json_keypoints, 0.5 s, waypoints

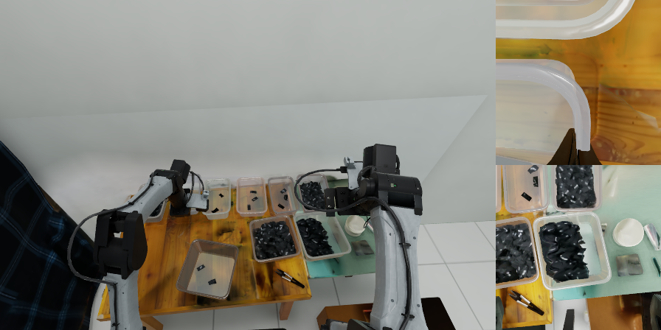R 281 -316 314, 48 -2 -88, -3 -100 0, 98. L 447 186 62, 16 1 -99, -99 -2 -16, 2. Camera -88 -58 887, 68 0 -74, -4 -100 -3
{"right": {"points": [223.4, -314.1, 419.4, 282.9, -256.9, 314.2, 279.2, -375.0, 314.2]}, "left": {"points": [428.0, 184.1, 180.8, 436.5, 185.2, 60.6, 458.1, 185.8, 64.2]}}

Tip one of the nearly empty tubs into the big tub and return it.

{"right": {"points": [223.4, -314.1, 419.5, 282.9, -256.9, 314.3, 279.2, -375.0, 314.3]}, "left": {"points": [424.8, 183.0, 158.3, 426.7, 183.6, 37.9, 446.6, 183.7, 39.9]}}
